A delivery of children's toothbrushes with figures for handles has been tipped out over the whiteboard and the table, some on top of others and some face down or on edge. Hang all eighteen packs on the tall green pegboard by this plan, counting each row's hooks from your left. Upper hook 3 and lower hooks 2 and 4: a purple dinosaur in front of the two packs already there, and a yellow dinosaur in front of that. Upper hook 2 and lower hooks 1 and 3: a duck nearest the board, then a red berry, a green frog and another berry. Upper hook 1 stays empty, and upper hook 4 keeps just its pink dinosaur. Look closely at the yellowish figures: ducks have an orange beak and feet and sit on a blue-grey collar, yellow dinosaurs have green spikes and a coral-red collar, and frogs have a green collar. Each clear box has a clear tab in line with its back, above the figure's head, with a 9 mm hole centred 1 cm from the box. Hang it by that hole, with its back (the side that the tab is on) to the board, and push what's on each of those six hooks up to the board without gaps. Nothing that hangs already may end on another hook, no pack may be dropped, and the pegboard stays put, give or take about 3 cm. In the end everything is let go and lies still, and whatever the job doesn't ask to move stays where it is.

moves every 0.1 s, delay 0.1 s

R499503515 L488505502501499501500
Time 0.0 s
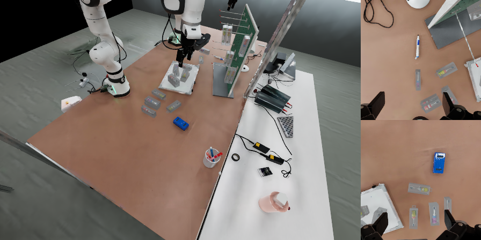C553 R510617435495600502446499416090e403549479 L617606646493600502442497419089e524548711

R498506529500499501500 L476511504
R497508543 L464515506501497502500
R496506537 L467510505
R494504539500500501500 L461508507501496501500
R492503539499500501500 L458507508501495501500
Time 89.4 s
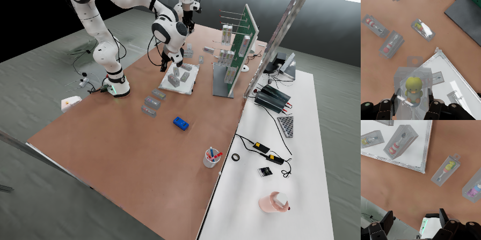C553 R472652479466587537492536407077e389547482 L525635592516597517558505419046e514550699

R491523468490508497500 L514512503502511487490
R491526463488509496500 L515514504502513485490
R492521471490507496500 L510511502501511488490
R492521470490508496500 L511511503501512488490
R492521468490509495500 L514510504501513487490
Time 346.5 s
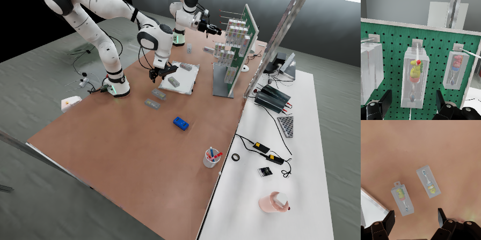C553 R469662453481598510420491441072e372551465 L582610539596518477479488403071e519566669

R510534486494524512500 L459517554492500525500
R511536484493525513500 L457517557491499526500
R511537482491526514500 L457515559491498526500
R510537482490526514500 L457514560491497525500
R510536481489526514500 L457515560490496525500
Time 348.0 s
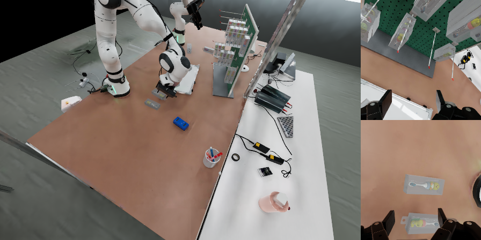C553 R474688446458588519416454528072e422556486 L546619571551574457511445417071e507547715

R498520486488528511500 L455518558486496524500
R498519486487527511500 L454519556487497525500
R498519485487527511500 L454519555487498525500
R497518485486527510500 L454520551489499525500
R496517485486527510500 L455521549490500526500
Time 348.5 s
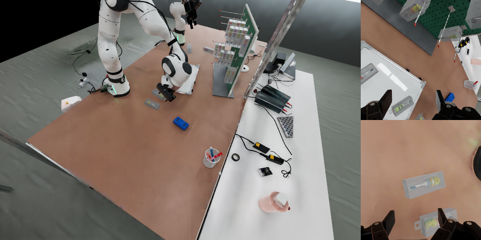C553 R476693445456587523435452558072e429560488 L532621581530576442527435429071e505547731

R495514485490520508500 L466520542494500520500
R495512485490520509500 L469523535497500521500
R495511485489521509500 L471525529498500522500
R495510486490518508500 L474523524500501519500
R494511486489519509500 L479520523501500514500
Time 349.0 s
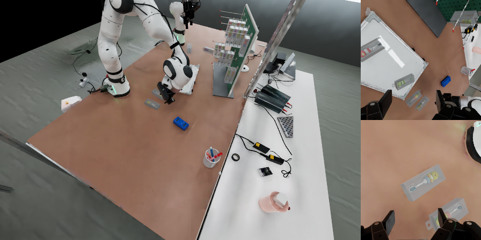C553 R476695444455586525455455577072e433564490 L524624587511575435541437434071e510549740

R494511487489521510500 L483516522502500509500e505505518
R493511486487524511500 L484513521502500507500
R493511486486525511500 L485512521502500506500
R493510485485526512500 L485512521502499505500
R492510486485526513500 L487511521502499504500
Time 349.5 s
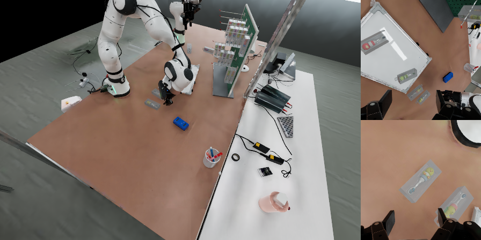C553 R476697443454585527480461590072e437566491 L522627588506575435545439434071e513549741

R492509487484526513500 L490508518501500503500
R492509488483525512500 L495504513
R491509488483525512500 L498501507
R490509489483525511500 L500500502
R489510489483525511500
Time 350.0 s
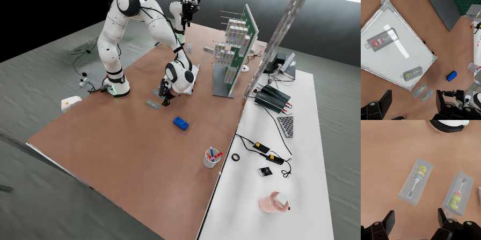C553 R476698443453584528512474596072e440570493 L519629593504576435547441434071e512551746

R488510489483525511500 L501501497
R486512490485521510500 L501501496
R485513491487518509500 L502501496
R484514491488515508500 L502500496
R483515492489514507500e514521523 L502500496
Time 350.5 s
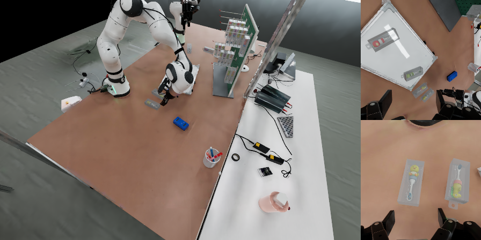C553 R475700443453583528537489592072e442572497 L519629593503576435547442434071e512551746

R482513492491512506500e514523525 L501500496
R482511490492508506500 L501500496
R483509488493505506500 L501500496
R485508488494504505500 L501500496
R487506489495504504500 L500501496
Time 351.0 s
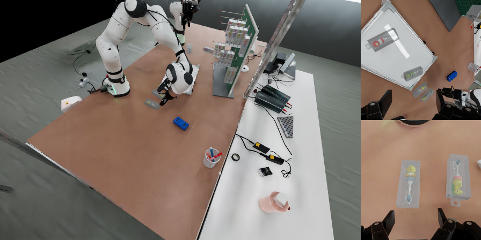C553 R474702444452583528544495590072e445576502 L519629593503576435547442434071e513551746

R488504488496504503500 L500502497
R489503490497503502500 L500502498
R492503494498502502500 L500502498
R495503498
R498502501
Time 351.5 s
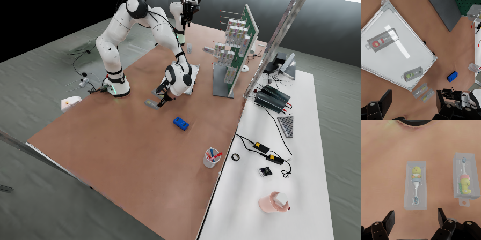C553 R471703440451583527547500588072e446578503 L519629592503577436547442433071e513550745

R500501502
R500500502
hold
hold
hold
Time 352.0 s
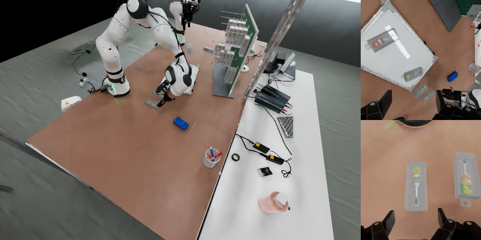C553 R471703441450582526547501588072e446579503 L519629592503577436547442433071e513550745

hold
R493510502
R487519504500501499500
R485522504
R485525503e506514514
R488523502e508517517
R490521500499497499500
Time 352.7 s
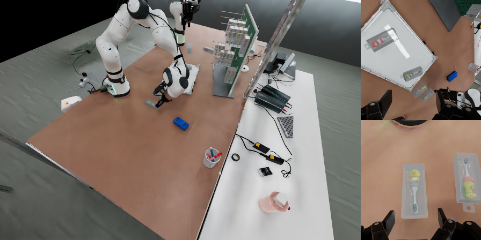C553 R467708444451582529551499586072e447580504 L519629592503576435547442434071e513550745

R491518497498496499500
R493515495498496499500
R494512496499496499500e506515513
R496509496500496498500e505513512
R495509496500496499500
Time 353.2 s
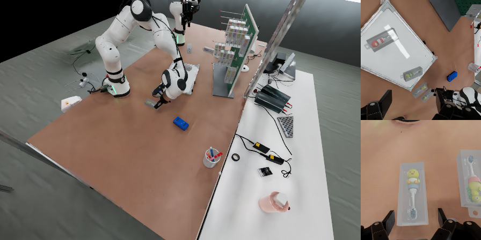C553 R464713445451582529551500586072e449584508 L519629592503576435547442434071e513550745

R494509496500496499500
R494509496500497499500
R495507496500497499500
R497505495500497499500e503508507
R498504495500497499500e502507506
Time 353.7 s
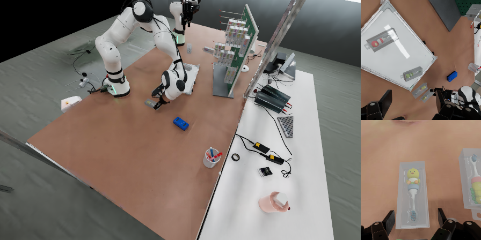C553 R463715445451582528551501586072e450586510 L519629592503576435547442434071e513550745

R498503495500497499500
R498502496500496499500
R498502496500496499500
R498501496
R498501497
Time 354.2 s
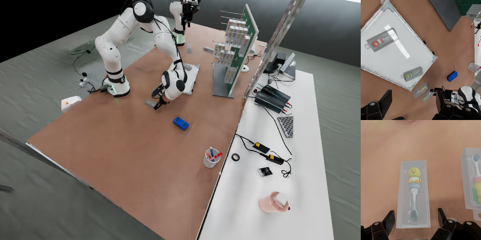C553 R463716445451583528549500587072e450587511 L519629592503576436547442433071e513550745

R499501498500499500460
R500501499500500500460
R501501499500500500460
R501501500500500500460
R501501500500500500460
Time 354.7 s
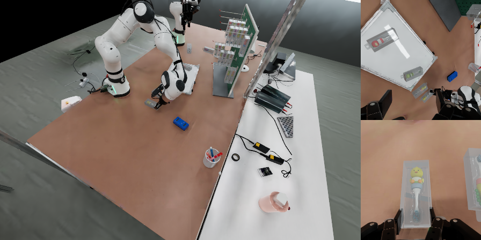C553 R462716444451583527548500588046e450588512 L519629592503576436547442433071e513550745

R501501500500500500460
R501501500500500500460
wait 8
R501486500 L501509493500499500506
R501471500 L502518485500499500506
R500471500 L502518485500499500506
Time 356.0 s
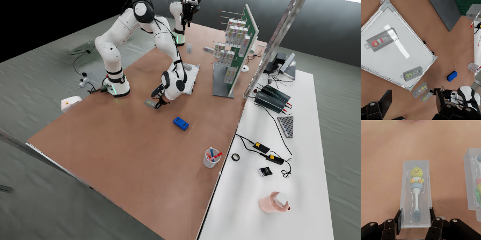C553 R462716444451583526548500588046e450588512 L519629592503576435547441434074e513550744

R502470504505494498490 L503527478
R501473510510487497490e486479498 L504532472
R503475515514482495490e485476495 L504528475
R505476516515479494490 L504521479
R508476518515478493490 L504512483
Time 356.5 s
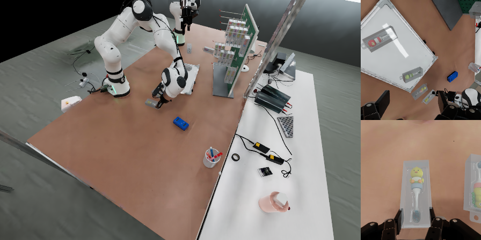C553 R465712443452584524536494593046e448586513 L519637588503575434547441434077e513548737

R510476519514477492490 L504504486
R513477520513476492490 L504501488
R514478521511475491490 L504501489
R515479522510475492490 L504503490
R514480524509474492490 L503504492
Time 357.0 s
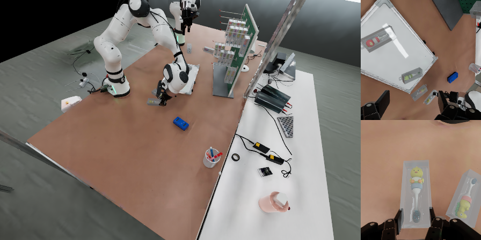C553 R471708448454586522505478597046e444581514 L519637586504575434547441434077e513548733

R512481525509474493490 L502504495
R511482525509473494490 L501503498
R510482526508473495490
R509482526508473496490 L500499502
R509482527507473497490 L500498503
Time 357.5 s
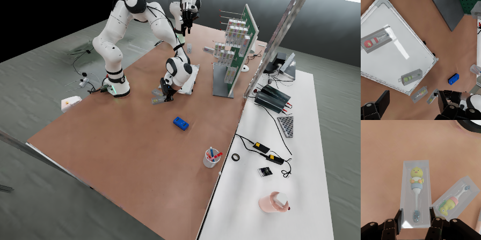C553 R479705456455588514471471591046e439576516 L520639584504576436547442434077e512547730

R509481527507472498490 L500498503
R509481527507472499490e478476491 L500498503
R510480526507472499490e479477490 L500498503
R512479526507472500490 L500498503
R513477526507472500490 L500498503
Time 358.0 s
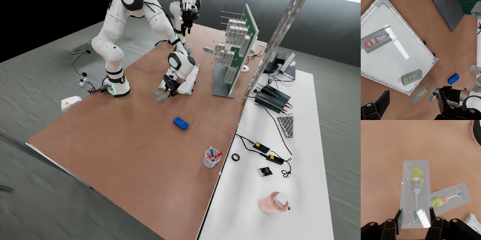C553 R483702465454589504441467574046e433572518 L520639584504576436547442434077e513547730

R513477526506472501490 L499498503
R512477526506472501490 L499498503
R511477526506472502490 L499498503
R511477526506472502490 L499498503
R510476525506473502490 L499499503
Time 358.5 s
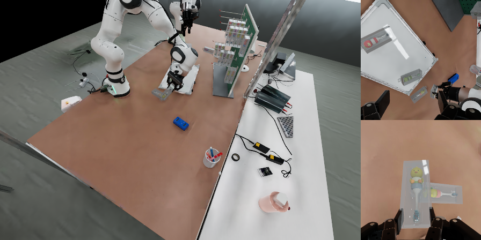C553 R489698475454589493420462546046e429569519 L520639584504576435547442434077e513547730

R509475525507473503490 L499500503
R508474525507473503490 L499501503
R507474526507472503490 L499502503
R506473526507473504490 L499502502
R505473527507473504490
